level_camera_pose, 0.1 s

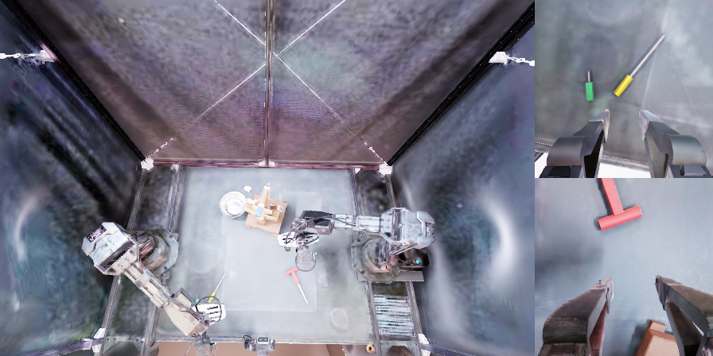R 114 1053 170, -12 92 -37, -98 -17 -12, 37. L -202 1036 -21, -2 98 19, 98 -2 20, 30. Camera 1142, 1 91 42, 100 -1 0
R528763293488592463402483488037 L449759245498598519598498520030

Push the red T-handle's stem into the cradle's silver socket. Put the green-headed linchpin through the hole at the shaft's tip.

R528765290495590456403486483037 L445765240496598520597500523031
